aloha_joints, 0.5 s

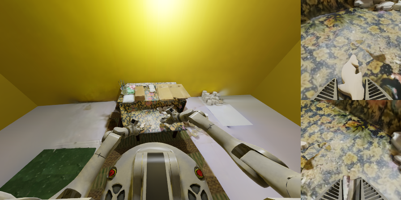R joints -34 -33 -32 -88 15 -40 29, 584 -90 52, 46 49 -74, 74 -68 1, 28. L joints 59 18 12 -103 -2 42 -19, 523 119 19, 62 -35 -70, -49 -87 0, 45. Base. Camera 42 24 756, 78 0 -63, 0 -100 -1
[1.038, 0.314, 0.217, -1.796, -0.037, 0.739, -0.328, 0.37, -0.586, -0.576, -0.555, -1.544, 0.254, -0.703, 0.514, 0.23, 0.000, 0.000, 0.000]

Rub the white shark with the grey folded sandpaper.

[1.038, 0.314, 0.217, -1.796, -0.037, 0.739, -0.328, 0.34, -0.592, -0.545, -0.555, -1.447, 0.223, -0.652, 0.525, 0.21, 0.000, 0.000, 0.000]
